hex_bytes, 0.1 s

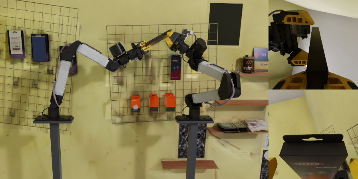R 192 5 1455, -80 -57 18, 0 30 95, 93. L 84 53 1451, 86 -49 10, -50 -82 28, 11. Camera 667, 0 21 98, 100 -1 0

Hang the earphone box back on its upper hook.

80080680C7FC80080C000800800800800800800F6F
